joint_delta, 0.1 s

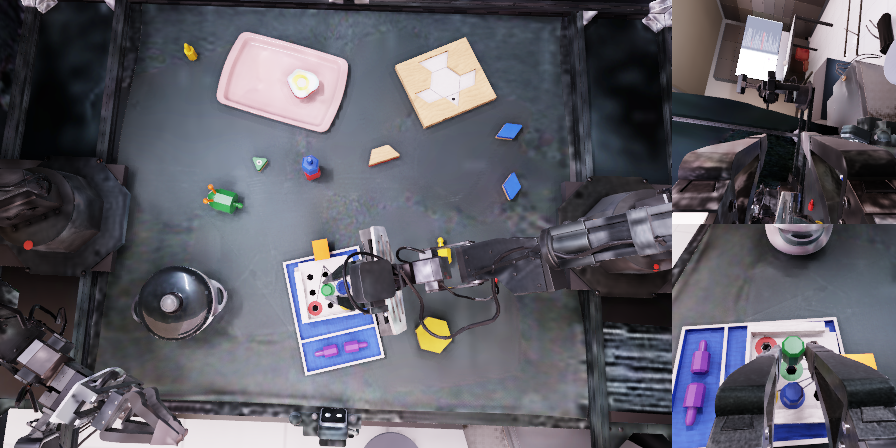R joints 12 12 40 2 -23 -2, -108 12 74, -18 85 -50, 98 22 1, 16. L joints -65 -5 61 -42 -61 101, -282 188 202, -49 -87 -5, -14 13 -98, 29. Camera -104 4 708, 15 1 -99, 4 -100 0

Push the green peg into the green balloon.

R499511505497480502485 L500500500500500500501
